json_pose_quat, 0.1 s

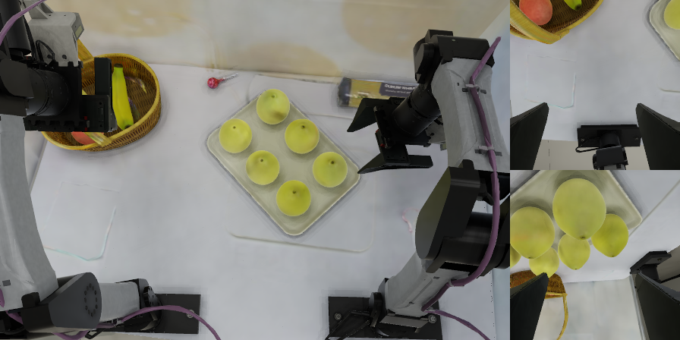R 295 -180 155, -16 31 -94, -98 -14 12, 86. L 278 272 312, 45 -2 -89, -3 -100 1, 87. Camera -2 -22 885, 33 5 -94, 2 -100 -5
{"right": {"position": [0.295, -0.180, 0.155], "rotation": [0.065, -0.737, 0.651, 0.168], "gripper": 0.086}, "left": {"position": [0.278, 0.272, 0.312], "rotation": [0.008, 0.973, -0.014, 0.232], "gripper": 0.087}}

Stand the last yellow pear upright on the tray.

{"right": {"position": [0.292, -0.202, 0.176], "rotation": [0.021, -0.824, 0.560, 0.084], "gripper": 0.087}, "left": {"rotation": [0.007, 0.973, -0.014, 0.232]}}
